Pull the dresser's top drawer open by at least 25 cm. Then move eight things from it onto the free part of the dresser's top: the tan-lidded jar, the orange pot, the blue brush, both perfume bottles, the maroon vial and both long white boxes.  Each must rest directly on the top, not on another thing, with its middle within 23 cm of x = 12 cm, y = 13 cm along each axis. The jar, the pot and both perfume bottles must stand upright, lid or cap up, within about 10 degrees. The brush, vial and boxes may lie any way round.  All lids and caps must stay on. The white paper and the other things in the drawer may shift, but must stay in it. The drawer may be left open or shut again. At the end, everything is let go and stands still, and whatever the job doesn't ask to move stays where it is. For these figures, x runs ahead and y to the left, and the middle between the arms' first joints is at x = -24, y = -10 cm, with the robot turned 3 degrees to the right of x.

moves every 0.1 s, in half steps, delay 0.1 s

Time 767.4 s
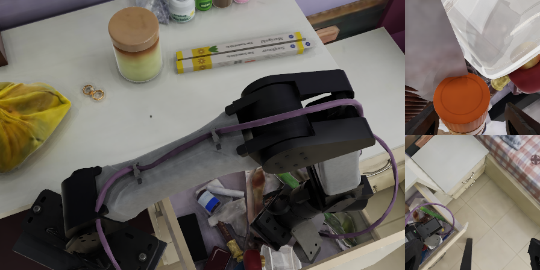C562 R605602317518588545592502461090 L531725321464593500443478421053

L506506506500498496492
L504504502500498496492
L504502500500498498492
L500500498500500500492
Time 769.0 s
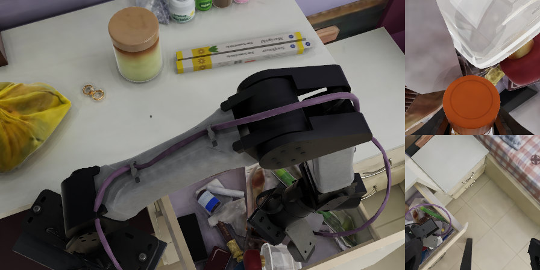C562 R605602317518588545592502461090 L528721320466594498445479419033

L539404524506472456500
L542410528505468452500
L544416528505468452500
L546416528507468450500
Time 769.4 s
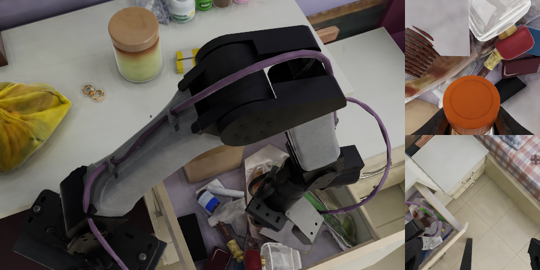C562 R605602317518588545592502461090 L528708323484599497454490412033

L550414527507470450500
L550412527507468448500
L550412531507468448500
L548410532507468448500
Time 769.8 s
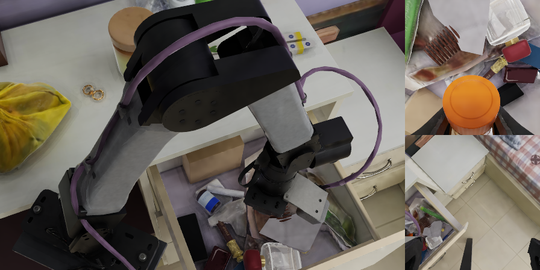C562 R605602317518588545592502461090 L530697325505600499466500406033

L546410534507468448500
L546408534507468448500
L548406538507468448500
L548406542507468446500
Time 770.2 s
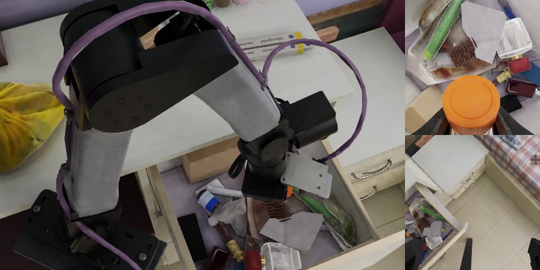C562 R605602317518588545592502461090 L532686328524597503482508402033

L547408548507468446500
L545408554507468446500
L542428544508478458500
L540444532506488468500
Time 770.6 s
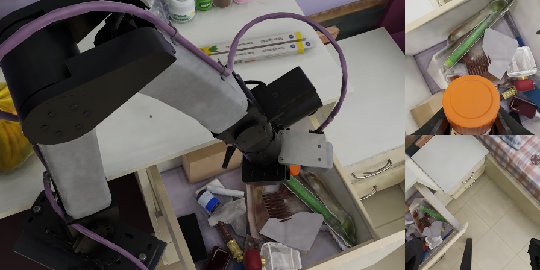C562 R605602317518588545592502461090 L534677333541591510499511401033

L535460520507494478500
L529466517505496482500
L527468517507496484500
L527468517507498484500
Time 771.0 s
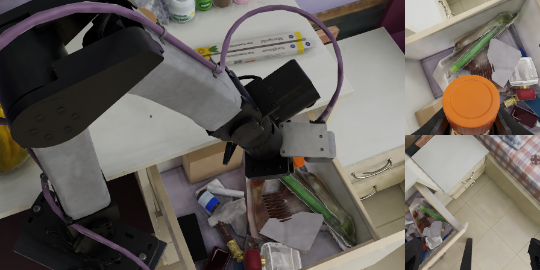C562 R605602317518588545592502461090 L535676334544589510501511401033

L523470515507498486500
L517478511505498490500
L510488507502500494500
L504496504
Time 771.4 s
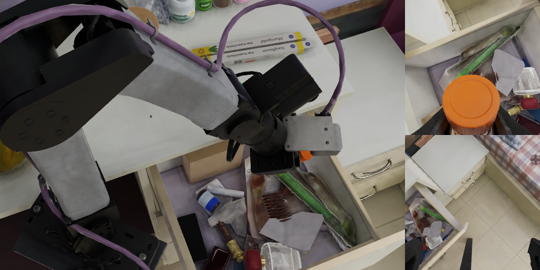C562 R605602317518588545592502461090 L538672336549586513502514401033

hold
hold
hold
L503496516502496494500
L506494530501490486500
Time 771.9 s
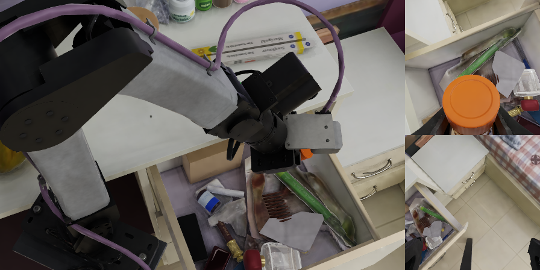C562 R605602317518588545592502461090 L538672336550586513503513401033

L509488556503482476500
L510488570504478468500
L510488578504474462500
L514488579504474458500
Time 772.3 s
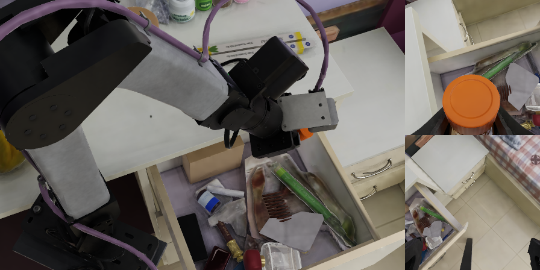C562 R605602317518588545592502461090 L539669347559578522516515402033

L518488577504474456500
L520484579504474454500
L522480581506474454500
L523478585505472452500
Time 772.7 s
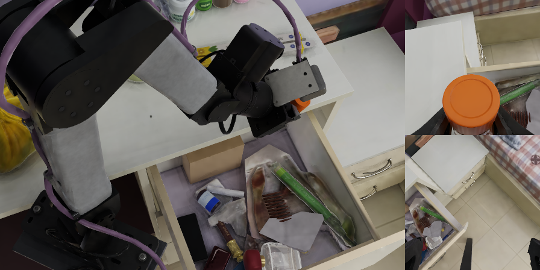C562 R605602317518588545592502461090 L540669360569565532533511406033

L522482583507474452500
L520484577508474454500
L517484561506480462500
L517486549508484468500
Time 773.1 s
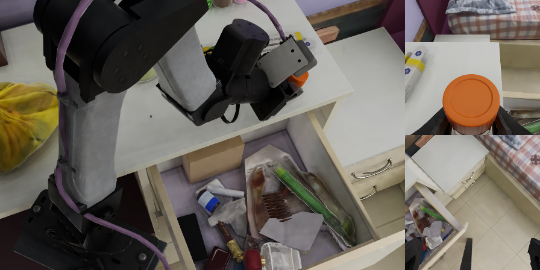C562 R605602317518588545592502461090 L541670371574551543547504412033

L516490543509488472500
L514500537507490478500
L509506526505494484500
L507506516505496488500
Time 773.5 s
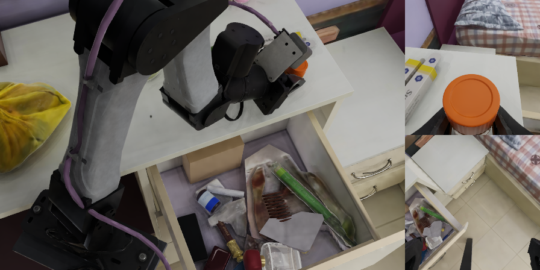C562 R605602317518588545592502461090 L542671375577544547552501415033

L507508512506498492500
L504512508504498494500
L504512508
L502512506
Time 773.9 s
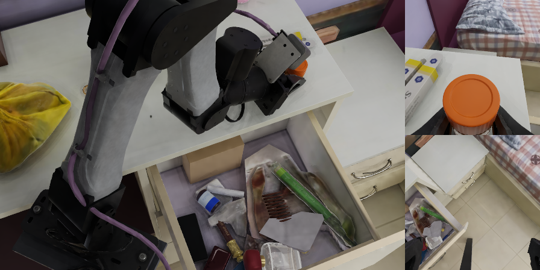C562 R605602317518588545592502461090 L543673376577541548553500415033

L502512506
L502510504
L500510504
L500508504
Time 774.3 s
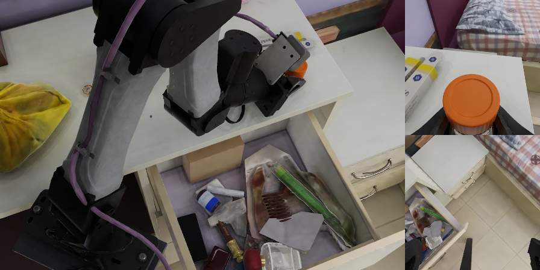C562 R605602317518588545592502461090 L543674376578540548553501415033

L500508504
L500508504
L500508502
L500508502500500500529
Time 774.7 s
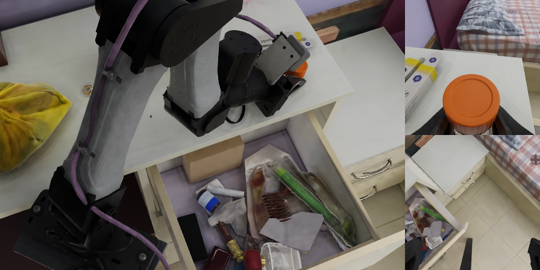C562 R605602317518588545592502461090 L543674377578540548553501415033

L500504502500500500529
L500500502500500500518
hold
L498506498
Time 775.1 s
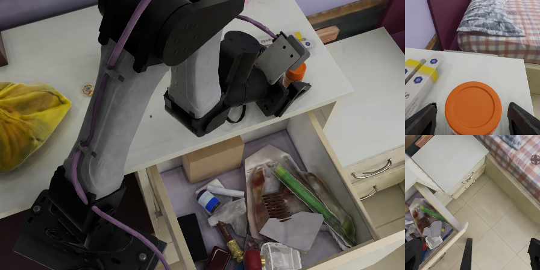C562 R605602317518588545592502461090 L543674377578539549553501415061

L498506498
L498506498
L498506498
L498506496
L498506498
L498504498
L498504498
L498504498
L498504498
L498504498
L498504498
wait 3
L490478493
L481456485
L464416472
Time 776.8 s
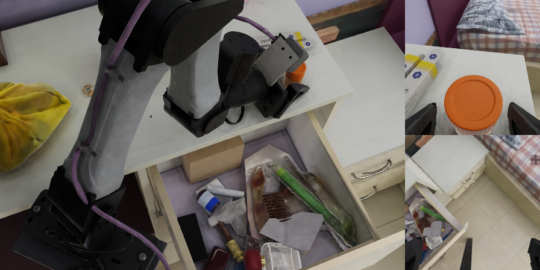C562 R605602317518588545592502461090 L541675375577543548553499415061

L460374466506500496500
L463400446504504502500
L466452428499508510500
L467508414491510520500
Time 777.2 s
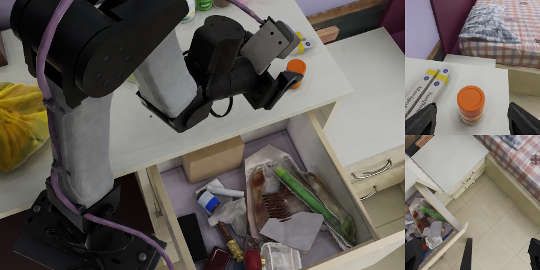C562 R605602317518588545592502461090 L535657370578538550553501415061

L473542405487512529500
L479542411490514531500
L484540419494512530500
L485530447497508524500
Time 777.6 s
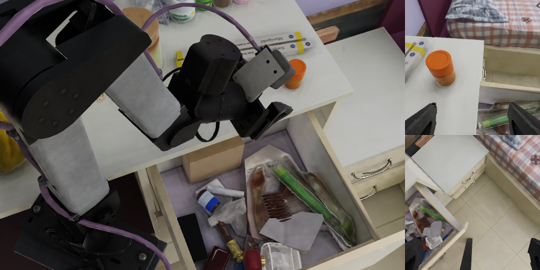C562 R605602317518588545592502461090 L532664355576552539546500411061

L483534447497508524500
L483538445497508526500
L482542431495510528500
L487530447499508522500
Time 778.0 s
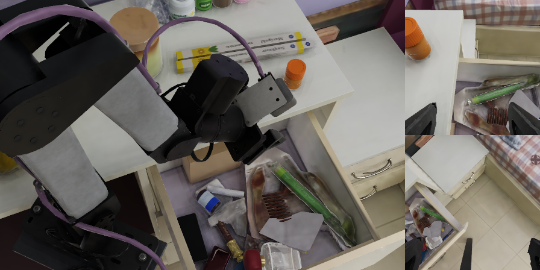C562 R605602317518588545592502461090 L530671344571563532540502408061

L483532451499506522500
L483534447499508524500
L482542433497510526500
L483530451497506520500
